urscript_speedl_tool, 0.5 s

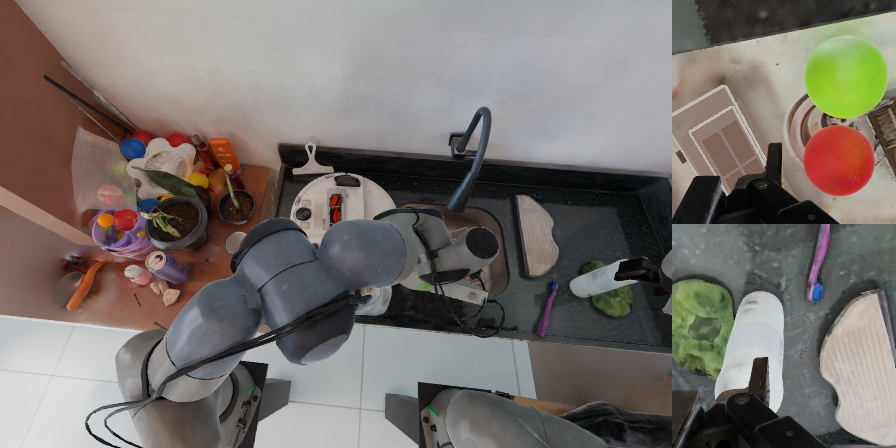R 652 661 179, 7 98 16, -90 0 43, 75. L 346 931 293, 12 98 13, -96 9 28, 75. Camera 949, 0 90 44, 100 0 0

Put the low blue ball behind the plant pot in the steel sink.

speedl(in_tool([0.000, 0.000, 0.000, 0.00, 0.00, 0.00]), a=5) # right
rq_move(37) # right
speedl(in_tool([0.048, 0.176, -0.248, -0.01, 0.00, 0.01]), a=5) # left
rq_move(35) # left
